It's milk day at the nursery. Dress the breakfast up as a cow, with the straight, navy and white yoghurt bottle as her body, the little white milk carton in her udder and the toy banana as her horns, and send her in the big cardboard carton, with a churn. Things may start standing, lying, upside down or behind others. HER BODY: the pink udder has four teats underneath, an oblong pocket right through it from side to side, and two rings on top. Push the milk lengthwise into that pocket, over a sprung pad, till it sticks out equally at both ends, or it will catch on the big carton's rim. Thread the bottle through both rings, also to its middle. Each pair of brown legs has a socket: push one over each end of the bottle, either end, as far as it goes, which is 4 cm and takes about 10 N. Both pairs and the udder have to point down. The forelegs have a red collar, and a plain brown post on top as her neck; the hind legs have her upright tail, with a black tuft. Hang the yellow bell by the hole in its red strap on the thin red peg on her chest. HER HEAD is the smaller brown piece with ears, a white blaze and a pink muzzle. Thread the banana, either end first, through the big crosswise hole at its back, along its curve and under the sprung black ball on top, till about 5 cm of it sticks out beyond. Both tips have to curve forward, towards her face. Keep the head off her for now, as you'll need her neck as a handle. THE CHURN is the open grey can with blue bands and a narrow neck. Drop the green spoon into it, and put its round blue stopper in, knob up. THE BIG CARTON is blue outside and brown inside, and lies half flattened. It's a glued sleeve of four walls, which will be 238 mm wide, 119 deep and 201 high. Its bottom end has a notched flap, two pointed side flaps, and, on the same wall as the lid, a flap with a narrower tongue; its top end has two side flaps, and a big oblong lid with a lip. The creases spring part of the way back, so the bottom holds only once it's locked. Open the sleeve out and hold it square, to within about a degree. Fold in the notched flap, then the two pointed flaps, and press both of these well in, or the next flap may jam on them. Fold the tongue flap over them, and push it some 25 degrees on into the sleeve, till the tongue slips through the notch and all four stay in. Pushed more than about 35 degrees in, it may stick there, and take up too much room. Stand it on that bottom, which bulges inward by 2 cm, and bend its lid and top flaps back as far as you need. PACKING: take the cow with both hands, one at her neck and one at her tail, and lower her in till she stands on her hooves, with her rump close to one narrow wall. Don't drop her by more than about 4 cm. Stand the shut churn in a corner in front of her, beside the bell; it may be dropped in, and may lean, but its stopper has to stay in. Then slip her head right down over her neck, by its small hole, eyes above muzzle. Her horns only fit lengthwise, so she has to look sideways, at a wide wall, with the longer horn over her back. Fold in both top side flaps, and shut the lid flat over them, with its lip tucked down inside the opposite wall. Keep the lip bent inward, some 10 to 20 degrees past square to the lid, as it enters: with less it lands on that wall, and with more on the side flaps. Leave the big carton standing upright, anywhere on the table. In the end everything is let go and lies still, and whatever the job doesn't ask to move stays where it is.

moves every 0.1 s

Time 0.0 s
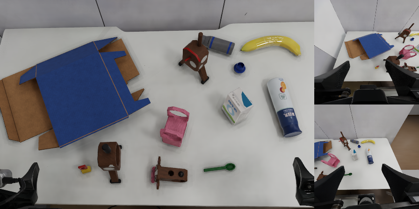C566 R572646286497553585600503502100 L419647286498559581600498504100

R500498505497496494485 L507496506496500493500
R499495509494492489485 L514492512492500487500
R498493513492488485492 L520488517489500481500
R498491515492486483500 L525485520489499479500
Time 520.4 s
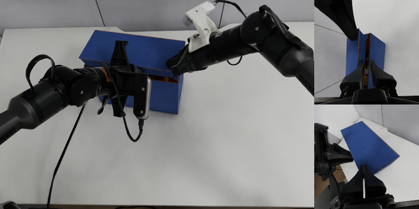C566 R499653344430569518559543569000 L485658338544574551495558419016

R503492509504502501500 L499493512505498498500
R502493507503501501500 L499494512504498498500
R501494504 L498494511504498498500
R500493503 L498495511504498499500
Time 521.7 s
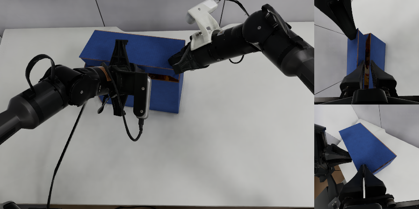C566 R500653345430569520560541569000 L485658339544574551495559419016

R499494502 L498496511503498498500
R498497502 L498498510503497498500
R498500501 L498501510503497498500
R498503500 L498504510503497498500
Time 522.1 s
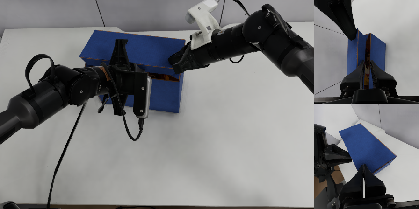C566 R500652345430568521560540569000 L485658339545573552496560420016

R497505499 L498507509503497499500
R497508497 L498508508502498499500
R497509496 L497509507
R498510496 L497509507
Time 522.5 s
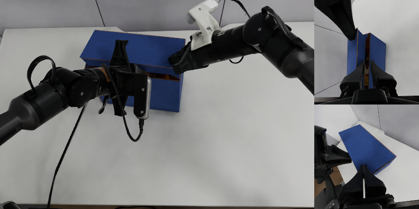C566 R500653346430567522560540569000 L485658339545572553496561421016

R497510496 L497508508
R497511496 L497507508501497499500
R497512496 L497506508502497499500
R497510496 L497505508502497499500
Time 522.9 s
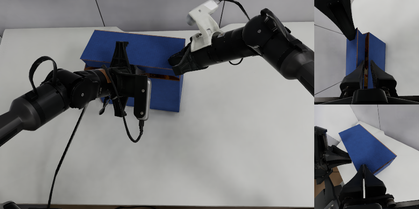C566 R499654346429567523560540569000 L485660339545572553496561421016

R497510496 L497504508501497499500
R497509496 L498503508
R497509496 L498503508
R497509495497500499500 L497503508
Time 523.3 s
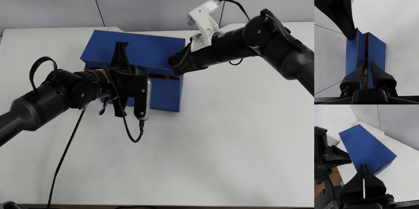C566 R499654346429567523560539570000 L485660339545572553496561420016

R497509495 L497503508
R497509495497500500500 L497503508
R498509495497499500500 L497503508
R498509495497499499500 L497503508
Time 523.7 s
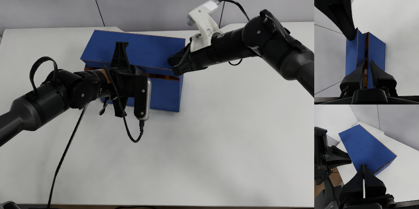C566 R499654346429567524560539569000 L485660339545572553496560420016

R498508495497499499500 L497502508
R498508495497499499500 L498503508
R498508495497499499500 L498502507
R498509495497499499500 L498502507
R498509495497499499500 L497501507
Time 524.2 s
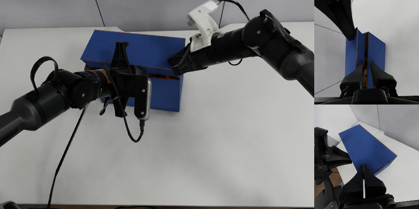C566 R499654346429567524560539569000 L485660339545572552497560420016

R498508495497499499500 L497501507
R498510495497499499500 L498501507
R498511495497499499500 L497501507
R498513495497499499500 L497502507
R498514495497499499500 L497503507
R498515495497499499500 L497503507
R498515495497499499500 L498503507
R498515496497500499500 L498503507
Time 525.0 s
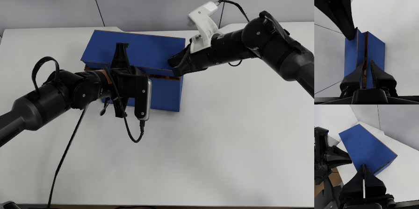C566 R499655346429567524560539570000 L485661339545573552496560420016

R498515496497500499500 L498502507
R498514496496500499500 L498501507502498499500
R498513496496499499500 L498500507503498499500
R498513496496499499500 L498500507503498499500
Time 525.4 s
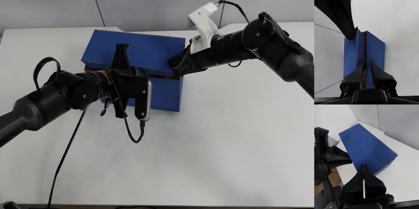C566 R499655346429567524560539569000 L485662339545572553497560420016

R498513496496499499500 L498499507
R498512496496499499500 L498498506
R498512496497499499500 L498498506
R498511496497499500500 L498498506
R498511496497499500500 L498498506
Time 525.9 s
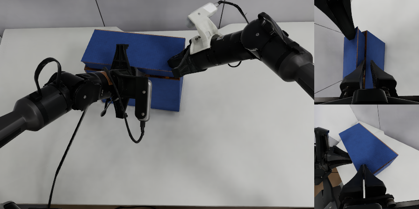C566 R499656346429567524560539570000 L485662339545572553497560420016

R498510496497500499500 L498497506
R499510496497500499500 L498497506
R499510496496500499500 L498497506
R499510496497500499500 L498497506
R499510496497500499500 L498497506
R499510496497499499500 L498497506
R499510496497499499500 L498497506
R499510496497499499500 L498497506
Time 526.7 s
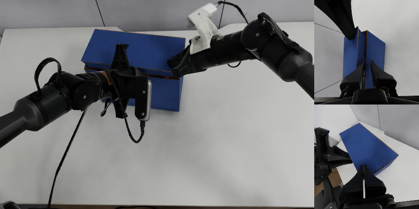C566 R499656346429566524560539569000 L485662340544572553497560420016

R499510496497499499500 L499498505
R499510496497500499500 L500498504
R499509496497500499500 L501497503
R499508496 L501496502
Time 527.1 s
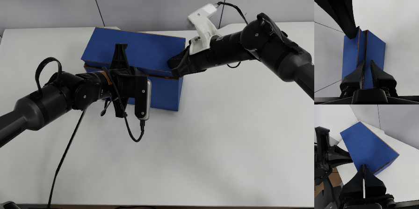C566 R499656346429566523560540569000 L485663340544572553498560420016

R499507496 L501496502
R499507496 L501496502
R500508496 L501496502
R500508496 L501496502
R500508496 L501496502
R500508496 L501496502
R500507496 L501496502
R500507496 L501496502
R500507497 L501496502
R500507497 L501496502
R500507497 L501496502
R500507497 L501497502
R500507497 L501497502
R500506497 L501497502
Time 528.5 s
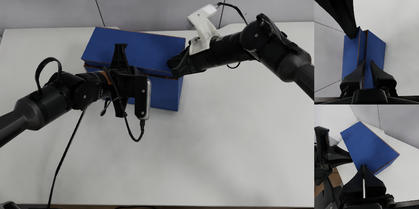C566 R499657346429567523561540569000 L484663340544572554498560420016

R500505497 L501497502
R500503498 L501497501
R500503498 L501497501
R500503498 L501497501
R500503498 L501497501
R500503498 L501497501
R500502499 L501496497
R500502499 L500496493
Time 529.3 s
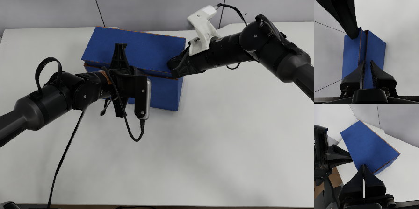C566 R499657346429567523561541568000 L484663340544572554498561420016

R500503499 L499493487
R500503499 L498491482
R500501500 L497488476
R500499502 L497491468496501501500
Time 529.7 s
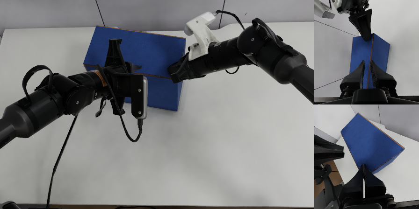C566 R499662344430569521561542567000 L484654340546565560502567426016

R499496504504499501500 L495497460493502503500
R499498504503499501500 L493502459491502505500
R500499504 L492508464490501505500
R500501504 L492510468490501506500
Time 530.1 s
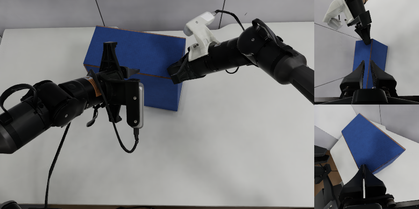C566 R499662344430568521560541568000 L483647333547564560502568426016

R500502504 L492511471490501506500
R500503504 L492511472491501506500
R500503504 L493512475491500505500
R500504504 L494512478492500505500
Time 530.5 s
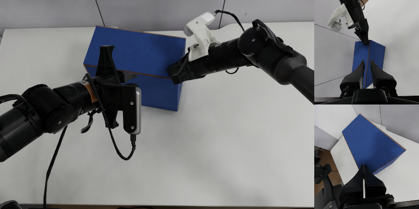C566 R498661344429567521560542569000 L483645329547565559502567425016

R500505503 L494513479492500506500
R501506503 L493512479492501506500
R501506504 L493512481492501505500
R501507503 L494511482493500505500
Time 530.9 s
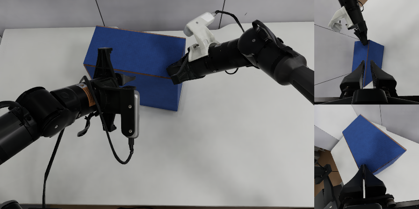C566 R498661344428567521559542569000 L482644327547566559501566425016

R501508503 L495511482493500505500
R501508504 L495513483493500505500
R501508504 L494514486493500505500
R502508503 L495515487493500505500
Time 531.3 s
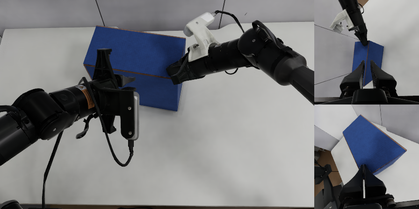C566 R498661344428566521559542569000 L482643326547566559501566425016

R502508503 L495515487493501505500
R502508504 L495515487493500505500
R502508503 L495516487493501505500
R502508503 L495515487493500505500
R502508503 L495516487493500505500
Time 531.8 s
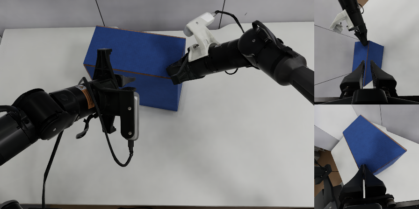C566 R498661344428566521559542569000 L482643326547566559501567425016

R502508504 L495516487492500505500
R502508503 L494516487493500505500
R502508503 L494515487493500505500
R502508503 L495516487493500505500
R502508503 L495516487493500505500
R500500500500500500500 L500500500500500500500
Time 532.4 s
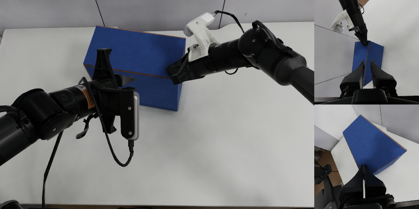C566 R498661344428566521559542569000 L482642326547565559502567425016

hold
L499502498
L497509494497500503500
L496513492495500504500
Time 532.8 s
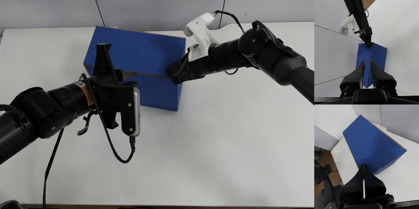C566 R498661344428566521559542569000 L483639327549561562504570428016

L496513492495500504500
L496514491494500504500
L496514491494500504500
L497510493496500503500
L499504497498500501500
L500502499499500500500
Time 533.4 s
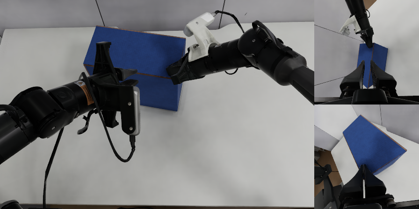C566 R498661344428566521559542569000 L484638328550560563504570429016

L499504497
L498509494496500502500
L497513493495500503500
L497513492495500504500
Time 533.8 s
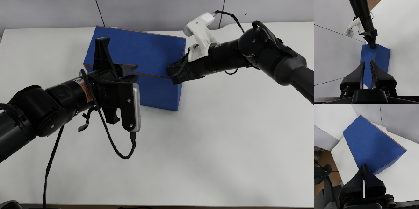C566 R498661344428566521559542569000 L484636330551557564506573431016

L497513492495500504500
L497514492494500504500
L496514492494500503500
L497515491494500503500
L497515491494500504500
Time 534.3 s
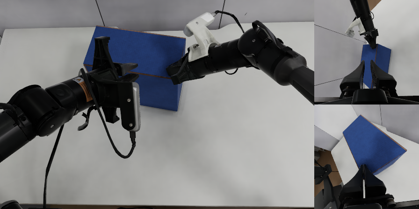C566 R498661344428566521559542569000 L484636330551556565506573432016

L497516491494500503500
L497516491493500503500
L497515491494500504500
L497516490493500504500
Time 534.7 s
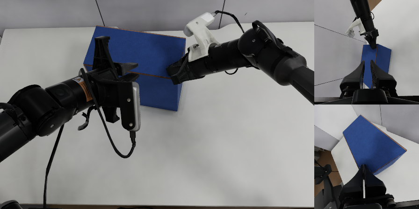C566 R498661344428566521559542569000 L484635330551556565506573432016

L497516490493500504500
L496516491493500504500
R501494501 L491516495493498504509
R502487501 L486517499493496504509
R505476500 L477517506493492503515
R508466499 L471516510493490503511
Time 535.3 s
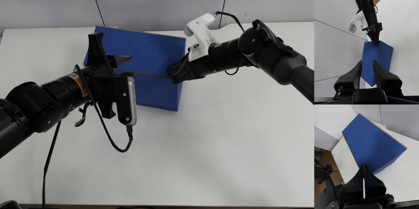C566 R499661343429568519560544567000 L480636334548556568509573433032

R512455499503499500500 L465516512493488503515
R515444501505500502500 L462516513493487502511
R513445506507501504500 L470516507493490502505
R515446506508501504514 L470515505493490502511
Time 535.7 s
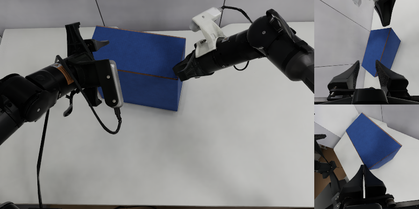C566 R503654341430570515560544567002 L469636341538556574518573435047

R518446504507501504510 L466515506493489502511
R516451504507501504506 L472515503493491501505
R516452503508502504519 L472516502492491501506
R515455503508501503520 L474515500492492501505
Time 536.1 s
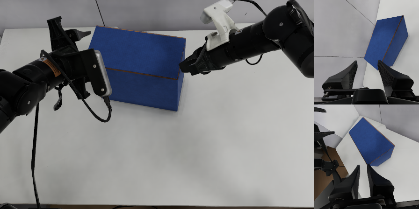C566 R507648340430570515559545567024 L459636346529556577525573437058

R513458504508501503511 L478515498493493501500
R511460504508501503521 L481515497493494501500
R510462504508502503520 L483515495493495500500
R509464504508502504511 L485515495493495500500
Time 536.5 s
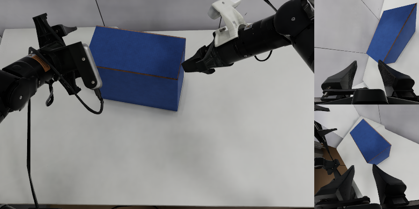C566 R511644339430570515560545567049 L452636349524556579530573439059

R508465504508501504500 L488515494493496500500
R505467505508501503500 L494516492492498500500
R504467504508501503510 L494516491492498500500
R505467504508501504510 L494516491492498500500
